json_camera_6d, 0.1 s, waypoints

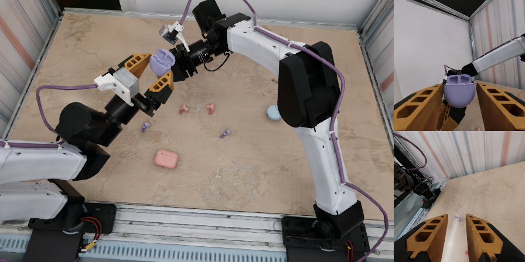R -94 -152 723, -89 43 13, -17 -59 79, 28. L -81 -132 568, 64 -77 2, 76 63 -18, 49. Camera 716, 2 -48 -87
{"right": {"position": [-0.094, -0.152, 0.723], "rotation": [-0.416, -0.682, -0.602, -0.174, -0.590, 0.788], "gripper": 0.028}, "left": {"position": [-0.081, -0.132, 0.568], "rotation": [-0.124, -0.133, -0.983, 0.757, 0.629, -0.180], "gripper": 0.049}}

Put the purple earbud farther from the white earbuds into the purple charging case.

{"right": {"position": [-0.114, -0.115, 0.748], "rotation": [-0.472, -0.514, -0.716, -0.281, -0.682, 0.675], "gripper": 0.028}, "left": {"position": [-0.080, -0.131, 0.567], "rotation": [-0.123, -0.131, -0.984, 0.755, 0.631, -0.178], "gripper": 0.044}}
